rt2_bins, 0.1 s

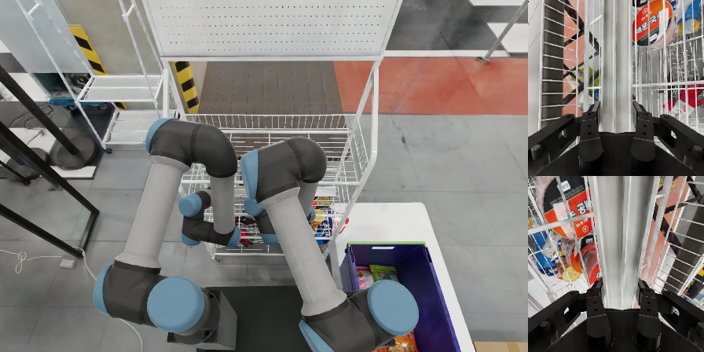R 533 -44 698, 59 -47 -66, 74 0 67, 38. L 533 235 700, 64 -30 -71, -75 0 -67, 38. Camera -112 37 1817, 54 2 -84, 1 -100 -1

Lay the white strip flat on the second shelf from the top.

0 129 128 128 128 128 128 254 130 128 128 128 128 128 254
